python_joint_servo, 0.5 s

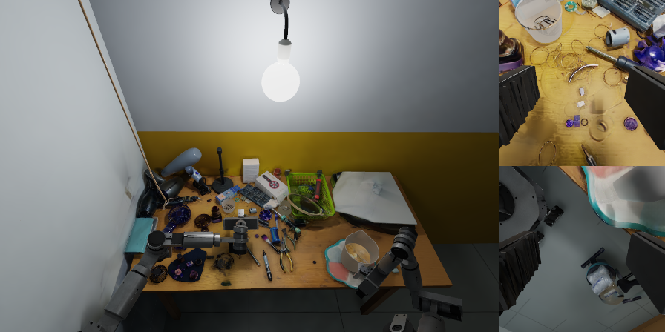R joints 130 -46 -70 -112 81 148 10, 281 -448 115, 0 1 -100, 66 -75 0, 72. L joints -5 87 -5 -65 -55 78 -94, 577 40 96, 63 1 -78, 5 -100 2, 71. Camera -89 16 1133, 70 -1 -71, 1 -100 2
right.servo_j([2.270, -0.811, -1.225, -1.950, 1.420, 2.582, 0.175])
right.gripper.move(0.072)
left.servo_j([-0.089, 1.520, -0.081, -1.141, -0.963, 1.366, -1.638])
left.gripper.move(0.071)

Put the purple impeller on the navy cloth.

left.servo_j([-0.073, 1.628, 0.191, -0.847, -0.998, 0.866, -1.468])
left.gripper.move(0.072)
